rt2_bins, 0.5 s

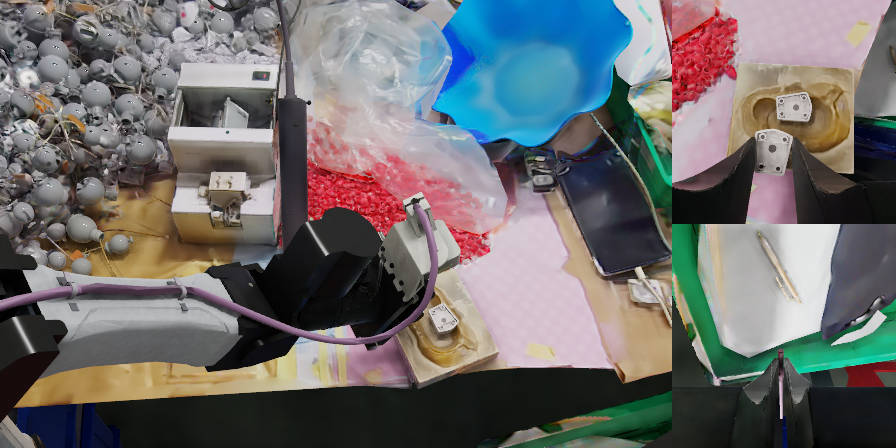R 130 -429 -41, 8 -38 -92, -97 -25 1, 4. L 280 -112 76, 48 -70 -53, -83 -55 -1, 26. Camera -64 -85 813, 50 8 -86, 16 -99 0

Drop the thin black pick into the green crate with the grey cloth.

0 128 128 128 128 128 128 255 126 107 118 130 133 131 190
